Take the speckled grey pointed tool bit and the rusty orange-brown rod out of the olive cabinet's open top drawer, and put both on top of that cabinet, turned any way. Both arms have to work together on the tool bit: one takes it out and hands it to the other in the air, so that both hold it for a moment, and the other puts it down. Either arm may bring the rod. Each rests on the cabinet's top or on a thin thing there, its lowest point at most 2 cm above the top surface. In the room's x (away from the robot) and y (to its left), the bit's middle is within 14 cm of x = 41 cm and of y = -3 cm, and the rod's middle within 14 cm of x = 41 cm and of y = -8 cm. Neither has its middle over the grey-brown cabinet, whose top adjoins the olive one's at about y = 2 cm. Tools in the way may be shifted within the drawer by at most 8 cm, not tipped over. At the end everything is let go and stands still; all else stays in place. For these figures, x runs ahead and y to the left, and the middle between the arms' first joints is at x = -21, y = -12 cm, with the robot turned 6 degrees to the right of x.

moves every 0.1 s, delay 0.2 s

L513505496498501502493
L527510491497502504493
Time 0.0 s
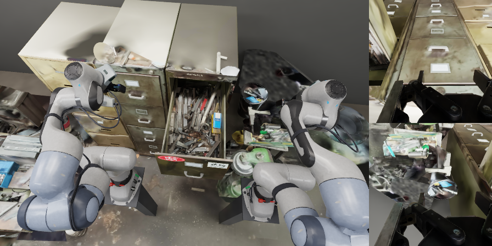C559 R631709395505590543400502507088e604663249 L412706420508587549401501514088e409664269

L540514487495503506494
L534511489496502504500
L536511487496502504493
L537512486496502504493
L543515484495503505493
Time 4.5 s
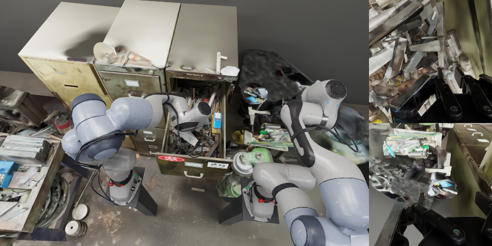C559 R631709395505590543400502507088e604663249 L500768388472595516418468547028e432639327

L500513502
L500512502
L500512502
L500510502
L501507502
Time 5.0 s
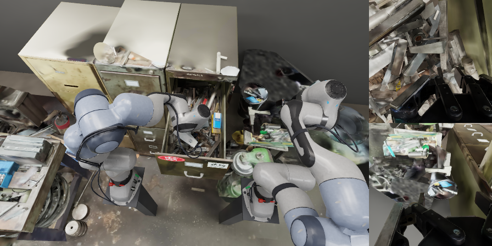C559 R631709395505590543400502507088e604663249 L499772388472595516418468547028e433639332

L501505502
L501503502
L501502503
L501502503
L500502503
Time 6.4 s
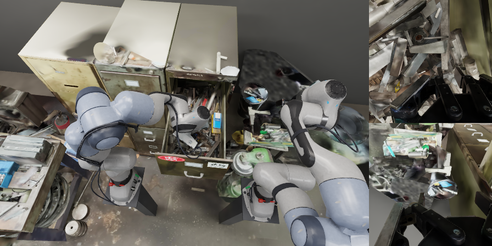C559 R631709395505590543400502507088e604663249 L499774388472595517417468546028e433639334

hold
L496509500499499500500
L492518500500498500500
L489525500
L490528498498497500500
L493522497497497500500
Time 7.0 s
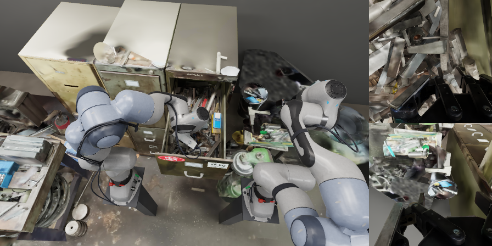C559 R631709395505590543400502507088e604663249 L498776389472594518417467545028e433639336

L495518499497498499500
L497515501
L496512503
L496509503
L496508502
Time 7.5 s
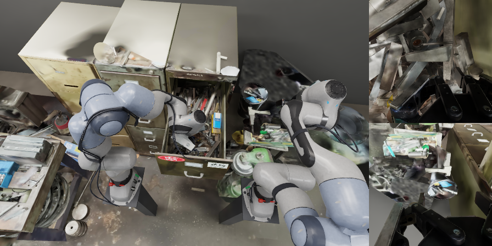C559 R631709395505590543400502507088e604663249 L496784388472595516416468544028e433640346

L496508502
L495509502
L495510501
L496509501
L497506500
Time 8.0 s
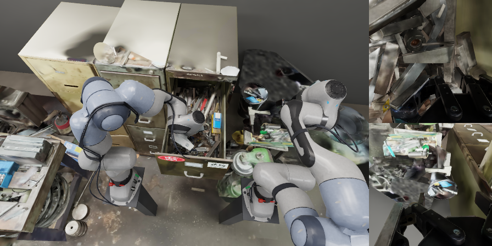C559 R631709395505590543400502507088e604663249 L495787389473595516416468544028e433641351

L498504499
hold
hold
hold
hold
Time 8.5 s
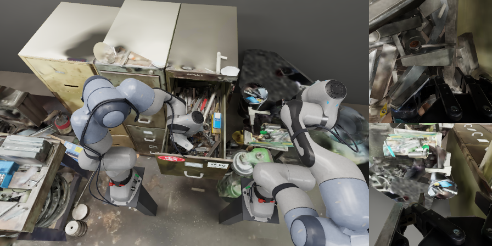C559 R631709395505590543400502507088e604663249 L494789389473595515416469544028e432642353

hold
hold
L499498502
L499498502
L499498502
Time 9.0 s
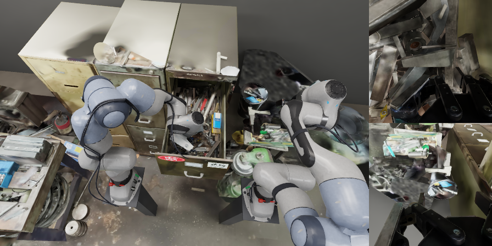C559 R631709395505590543400502507088e604663249 L494789389473595515416469544028e433642353

L499500502
L498503502
L498505502
L498507501
L498509499
L498510499
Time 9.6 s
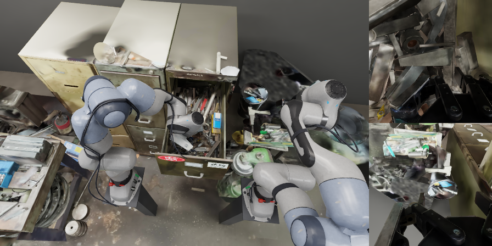C559 R631709395505590543400502507088e604663249 L493790390472595517416468544028e433642354

L499509498
L500506498
L500504498
L501502498
hold
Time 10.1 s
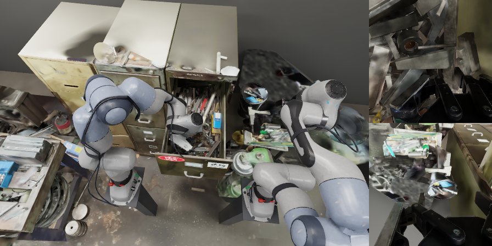C559 R631709395505590543400502507088e604663249 L492792390472595516416468544028e433643356

hold
hold
hold
hold
hold
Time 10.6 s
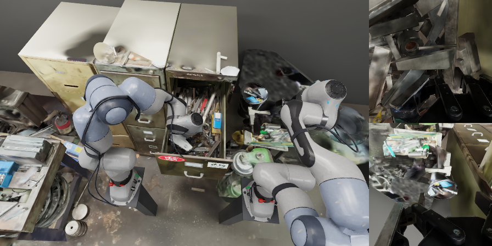C559 R631709395505590543400502507088e604663249 L493792390472595516416468544028e433643357

L500501499500500500472
L500501499500500500472
L500501499500500500472
L502501498499500500481
L502501498499500500481
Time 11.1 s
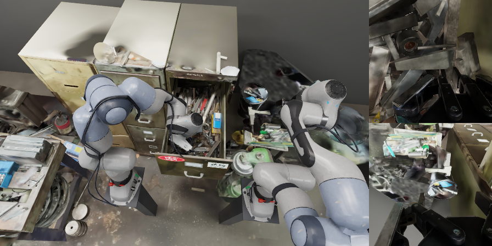C559 R631709395505590543400502507088e604663249 L492792390472595516416467544019e433643357

L502501498499500500481
L502501498
L502501498
L502501498
L502501498
L502501498
L502501498
L502501498
L502501498
L502501498
L502501498
L502501498
L502501498
L502501498
L501490499499498500490
L499480499499497500490
L498470500499495500490
L495460505501496500490
L493450512504494500490
L493444515506492500490
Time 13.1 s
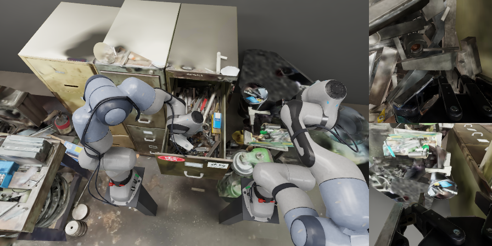C559 R631709395505590543400502507088e604663249 L493790388472596511414471542018e433643354

R486495498501497500500 L494443518508490500490
R471491497501494501500 L494444520508488499490
R457486495502490501500 L495445520507487499490
R461486494502491501500 L494456516505491500490
R458482490503491502500 L495457516504491499490
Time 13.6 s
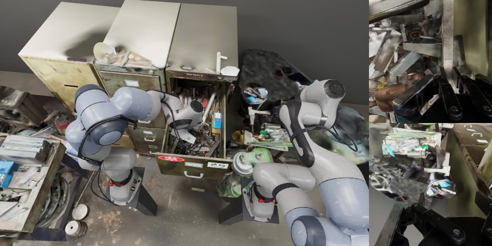C559 R628709396504590543400502505088e605663249 L494777391474596507408473529018e432639336

R456481488503491502500 L496456515503490498490
R451479487503490503500 L497452515503488497490
R460482488502492502500 L497458513503491498490
R459482487502492502500 L498455512503490498490
R457482487502492503500 L498454511503489498490
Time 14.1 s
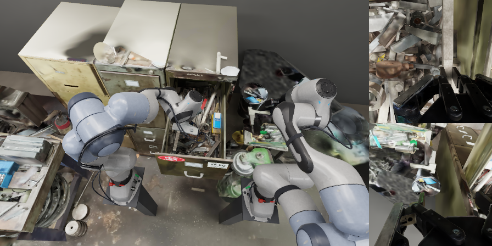C559 R614705395498589546400502493088e609666246 L494766396476597506404476513018e432638327

R451481487502491503500 L499450512503487497490
R461484488502493502500 L499456510503489498490
R460483487502492502500 L499455509503488497490
R458483487502492503500 L499454509503487497490
R452481486502491503500 L499451510503485496490
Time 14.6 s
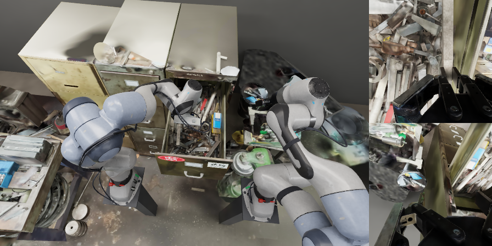C559 R600700394493588547402502482088e614668245 L495755400479598504402479500018e431638323

R462484487502493503500 L499457508503488497490
R461483487501493503500 L499456508502487497490
R459483487501492503500 L499454508502486496490
R453481486501491503500 L499450510502484496490
R462485488501493502500 L498456508502488496490
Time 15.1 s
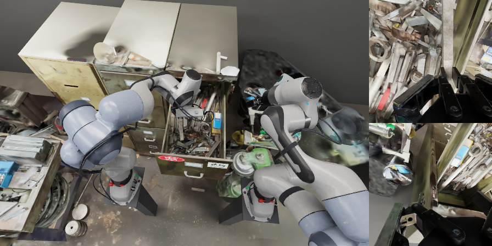C559 R586695392487586548404501472088e618668245 L496745403482598502403482484018e430639321

R461485489500492502500 L499455508502488496490
R458484490500492502500 L500454507502487496490
R452483491500490503500 L500451508503485495490
R460485494500492502500 L500457506502488496490
R458486496500492502500 L500455506502487496490
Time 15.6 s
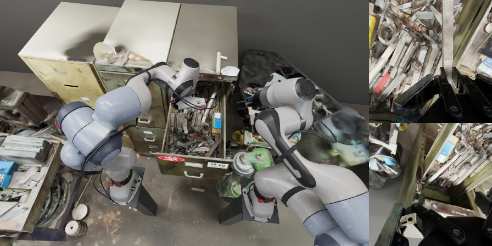C559 R572690389481585549408501461088e622668246 L497735408486599500406486469018e430639320

R455485498500491502500 L500453506502486496490
R449484498500490503500 L501449507502484495490
R459487499500492503500 L500456505502488495490
R457489502500491503494 L501455505502488495490
R454491505500491502494 L501453505502487495490
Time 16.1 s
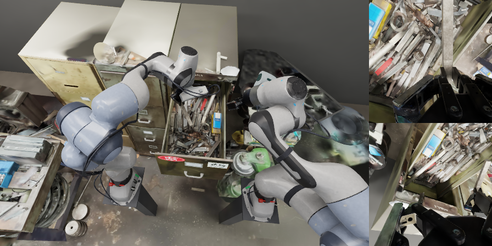C559 R558686387475584548413502451088e625664250 L498724412490599500412491453018e430639320

R450492506500489502495 L501449506502485495490
R446495510500488502482 L502446507502484494490
R445499514499487502482 L503445507502484494490
R447502517499487501482 L503447506502485494490
R458502515499490501495 L503457503501489495490
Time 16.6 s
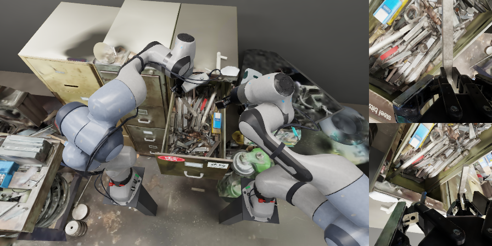C559 R543684388469583547418501443076e625658257 L498712416494600500422495438018e430638321

R463501514499491501482 L503468499501493496490
R468500512499492501482 L502478496500497496490
R471499510499492501484 L502483494500499497490
R473499508500492501500 L501485494
R476499507500493502500 L501485494
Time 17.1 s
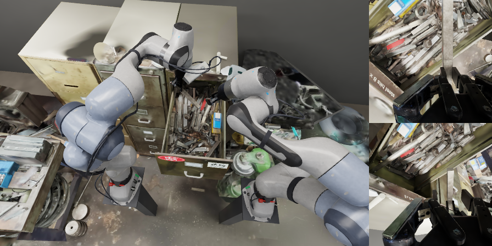C559 R531687393465583543424501435047e622650267 L499703419497600501429499429018e430638321

R478499506500494502500 L501485494
R481498505500495502500 L501485494
R482498504500495501500 L501485494
R482497504500495501500 L500485495
R482497504500495502500 L498488496
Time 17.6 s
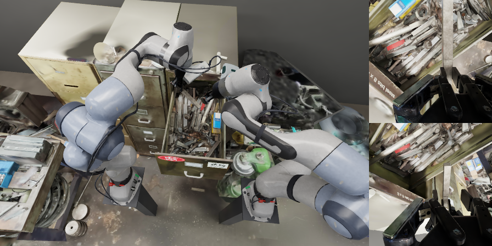C559 R525688395463583541427501432046e621646272 L499703418498600500430499429018e430638321

R485497504500496502500 L497492497
R488497503500496502500 L497497498
R490496501500497502500 L498498499
R491495500500497502500 L498499499
R492495500500497502500 L498499499
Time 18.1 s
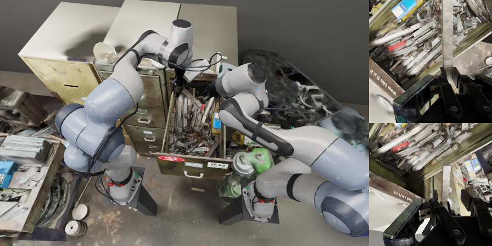C559 R523689397462583540429501430046e620645275 L500700417499600501430500428018e430639320

R492495500500497502500 L498499499
R492496500 L498499499
R492496500 L498499499
R492496500 L497499499
R492496500 L497499500
R492496500 L498500500
R494496501
R496497501
R498498501
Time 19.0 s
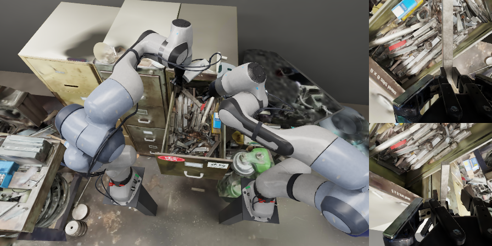C559 R521688396460583540430500429046e619645275 L499699417499600501430500428018e431639320

hold
hold
hold
hold
hold
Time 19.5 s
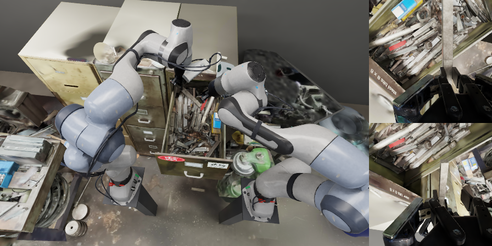C559 R521687397460583539431500428046e619644276 L499699417500600501430500429018e431639320

hold
hold
hold
hold
hold
hold
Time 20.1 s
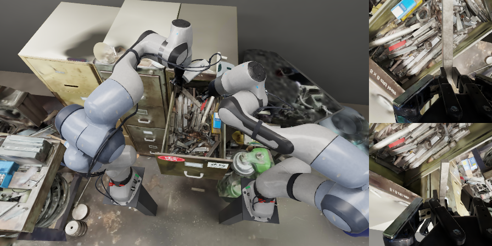C559 R521687397459583539431500428046e619644276 L499699417499600501429500429018e431639319

hold
R497510503
R493520506
R490529509
R489536510
R490536509
R492532507
R495526505
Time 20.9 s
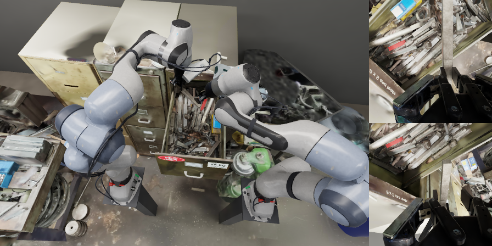C559 R518694400459583538431499428046e618643280 L499700417499600501429500429018e431639319

R498518501
R499515500
R499513499
R499512499
R499513499
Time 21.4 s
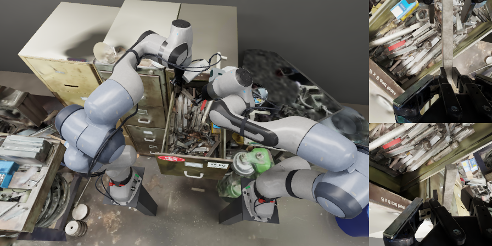C559 R515701402459583538431499428046e615641284 L499700417499600501429500429018e431639319

R499513500
R499514500
R500513500
R501510499
R502507498
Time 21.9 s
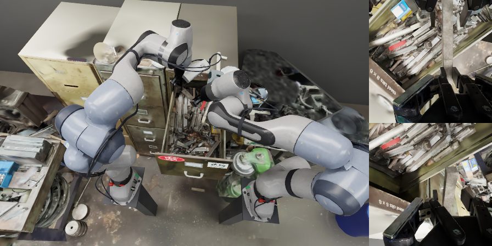C559 R514705403459583538431499428046e614640286 L499700417499600501429500429018e431639319

R502505497501501499460
R502504496501501499460
R503503497501501499460
R504502498501501500471
R504502498501501500481
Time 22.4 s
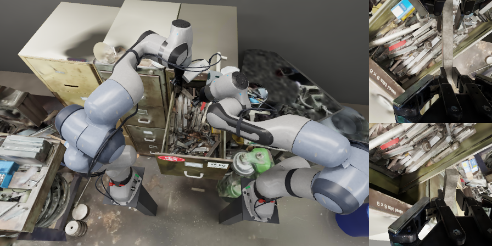C559 R513706403459583538431499428024e613640287 L499700417499600501429500429018e431639319

R504502498501501500481
R504502498501501500481
R504502498
R504502498
R504501498
R504501498
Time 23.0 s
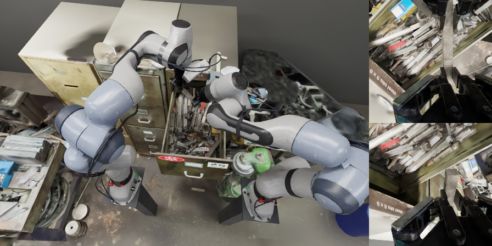C559 R513706403459583538431499428019e613640287 L499700417499600501429500429018e431639319

R504500498
R505500498
R505500498
R505500498
R505500498
R504500498
R504500498
R504500498
R504500498
R503500499
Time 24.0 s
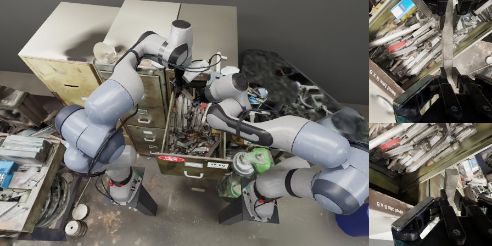C559 R513707403459583539431500428019e613640286 L499700417499600501429500429018e431639319

R503500499
R503500499
R503500499
R503500499
R503500499
R503501498
R503501498
R502501498
R502502498
R502502498
R502502498
R502502498
R502502498
R502502498
R502502498
R502502498 L498500500499499500524
R502502498 L498500500499499500524
R502502498 L498500500500499500524
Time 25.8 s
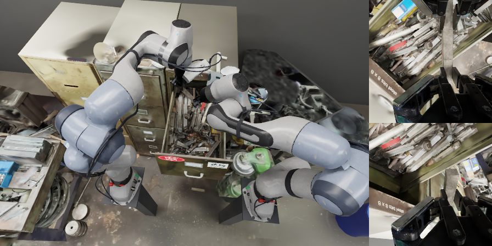C559 R513706403459582539431500428019e613640286 L500699417500600501429501429018e431639319

R501498500 L499502499499500500516
R497489503 L501505495
R494484504 L503507493
R494485504 L503507493
R494486504 L503507493
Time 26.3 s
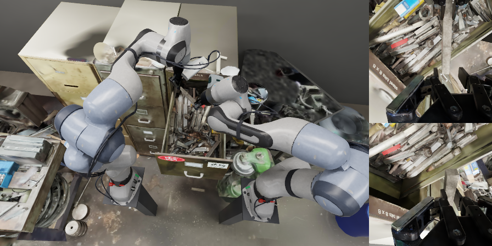C559 R516710402461584538430500428019e613640285 L498698419501600502431502428042e430639319

R494487504 L503508493
R494487504 L503508493
R494487504 L503507493
R494487504 L503507493
R494489504 L497494496
R495492504 L491480498
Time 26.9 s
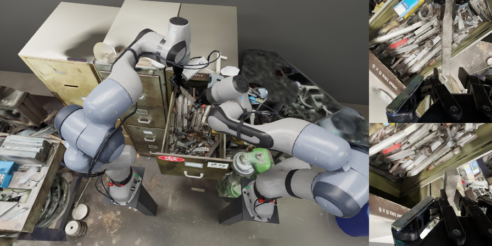C559 R515709402461584538430500428019e614640285 L498698419501600502431502428042e430639319

R496496503 L486469500
R496497503 L473472500501505502500
R496498503 L463481498502509503500
R497498503 L459492496503510504500
R497493512 L455500493503511505500
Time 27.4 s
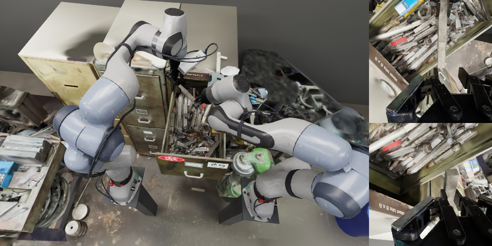C559 R515707402460583539431500428019e614641284 L493689419501600501431502428042e430639319

R498488520 L452506490503511505500
R498484528 L448510489503512505500
R498488525 L460512489503510505500
R496490529 L460513489503510505500
R495492532498498498490 L459513489503511505500
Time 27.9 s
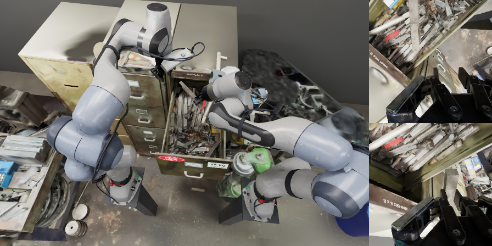C559 R516703405459582541429500429019e613640285 L478684419499600505424503435042e429640311

R495491537499498498490 L454513490503512505500
R495494532499497498490 L464513492503510504500
R493496536499499497490 L463512493503510504500
R492497539498500497490 L461513493504511505500
R491496543498501496490 L455512494504512505500
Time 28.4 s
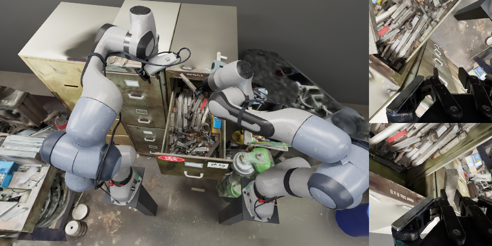C559 R516698413459582540429498430019e611639289 L463684417497600507419502441042e427642302

R492499537498501497490 L466513495504510504500
R489501542497505497490 L465513494504511504500
R486504546496508496490 L462513494504512504500
R483505552495511496490 L456513494504513505500
R483505543496509497490 L466512496503510504500
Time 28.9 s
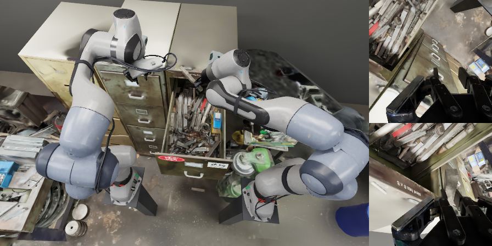C559 R515695423461583541427499432019e607637298 L449684415496599511414502448042e425645296

R481506547495509497490 L481513497503508503500
R481507550495510497490 L494513499502506503500
R480507555495512497490 L500513500501506503500
R478507559495513497490 L500513501501505503500
R477508562494513497490 L500513501501505503500
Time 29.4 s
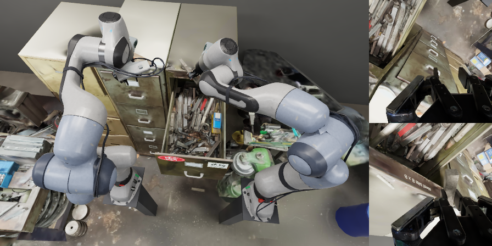C559 R512694436469586542418499442019e601637311 L439684414496599514412502453042e424647291

R477509562494513497490 L499512501501505503500
R477509563494513498490 L499512501501505503500
R476509564495513498490 L500512501501505503500
R475510563495513497490 L500512501501505503500
R474514562495514497490 L499512501501505503500
